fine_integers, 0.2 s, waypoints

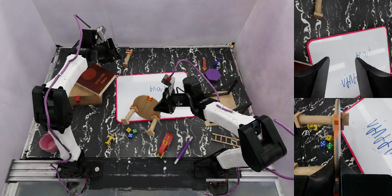R 245 -35 146, 18 91 -37, 86 -33 -40, 5. L 485 160 204, 67 -42 -61, -10 -87 49, 46. Camera -168 12 930, 51 -1 -86, 0 -100 1
24516,-3480,14611,-18321,-9225,-8539,490,48510,15987,20435,24373,1271,9813,4638

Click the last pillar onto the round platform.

24516,-3480,14610,-18321,-9225,-8539,0,52146,15656,18482,24563,-6,11538,4746
